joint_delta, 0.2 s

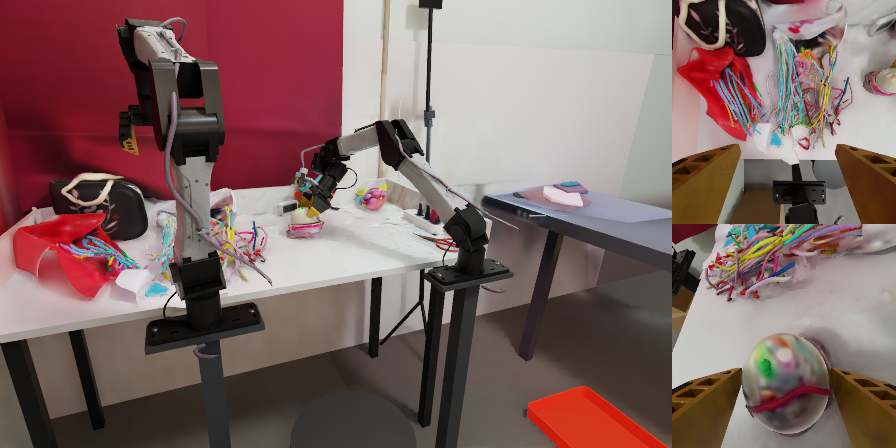R joints 19 145 126 -67 -45 -64, 434 -29 71, -18 69 -70, 97 2 -24, 86. L joints 12 76 97 -83 6 12, 274 355 315, 47 1 -88, -1 -100 -1, 94. Camera -696 323 452, 87 -35 -33, -37 -93 1

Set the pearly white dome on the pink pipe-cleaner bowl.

R500495487515497499495
